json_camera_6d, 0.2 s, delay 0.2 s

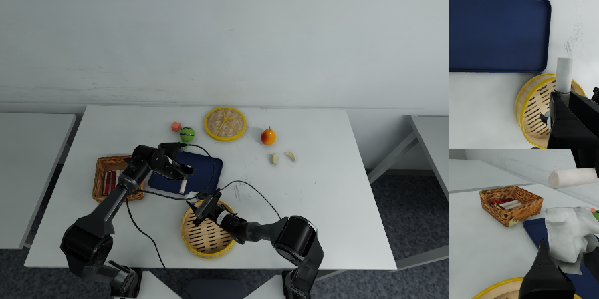R -116 181 954, -78 -38 50, 59 -73 36, 42. L -144 95 917, 32 35 88, 94 -2 -34, 14. Camera 1045, 2 -54 -84
{"right": {"position": [-0.116, 0.181, 0.954], "rotation": [-0.230, -0.570, -0.789, 0.586, -0.728, 0.356], "gripper": 0.042}, "left": {"position": [-0.144, 0.095, 0.917], "rotation": [0.102, -0.938, 0.331, 0.942, -0.017, -0.336], "gripper": 0.014}}

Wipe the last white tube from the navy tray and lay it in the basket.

{"right": {"position": [-0.133, 0.179, 0.954], "rotation": [-0.229, -0.571, -0.788, 0.557, -0.741, 0.375], "gripper": 0.038}, "left": {"position": [-0.144, 0.095, 0.915], "rotation": [0.102, -0.938, 0.330, 0.940, -0.017, -0.341], "gripper": 0.000}}
